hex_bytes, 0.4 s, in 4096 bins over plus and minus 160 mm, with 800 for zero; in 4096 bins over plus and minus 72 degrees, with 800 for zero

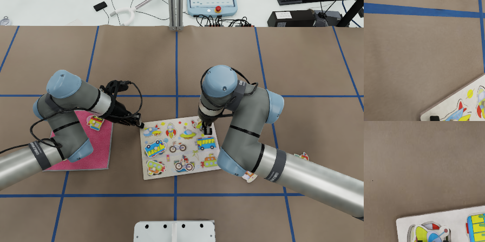R 95 668 236, 0 100 0, 0 0 -100, 29. L -154 673 231, 52 85 -8, 84 -53 -13, 0. Camera 692, 1 94 35, 100 -1 0

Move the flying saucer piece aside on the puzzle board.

7FC8077FC800800800FFF800800800800800800FFD
